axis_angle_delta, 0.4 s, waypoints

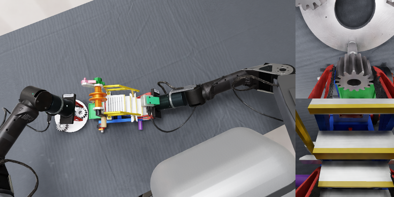R 385 19 50, 32 81 -50, 93 -37 0, 72. L 466 240 67, -12 -23 -96, 89 -45 -1, 42. Camera 217 68 923, 21 -10 -97, -44 -90 0

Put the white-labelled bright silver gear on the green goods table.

right position: 0.0 0.0 0.0; gripper: 3.1
left position: 0.2 -0.8 2.5; rotation: -0.13 -0.09 0.99 5.0; gripper: 0.0
